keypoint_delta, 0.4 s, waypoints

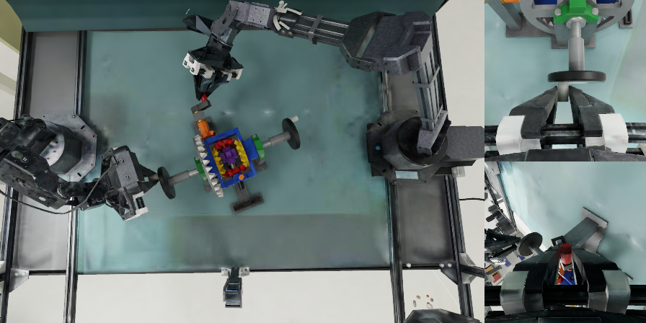R -88 691 286, -44 64 -63, 66 71 26, 14. L -201 683 72, 53 81 23, 38 1 -92, 12. Camera 797, 2 99 16, 100 -2 0

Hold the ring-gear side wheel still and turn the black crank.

R500500500503503501497497499 L503496494498499503502499495
